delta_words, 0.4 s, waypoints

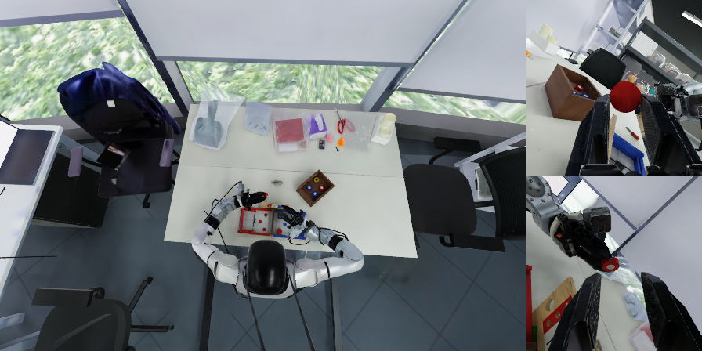R 91 936 166, -82 -18 54, 48 -73 49, 33. L 15 956 231, 95 -24 18, 1 -57 -82, 25. Camera 1122, 1 95 32, 100 -1 0

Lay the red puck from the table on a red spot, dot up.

R right 1 up 2 away 12 tipaway 4 ccw 2 tipright 7 close 1 L right 18 up 30 near 28 tipaway 3 cw 4 tipright 7 close 25
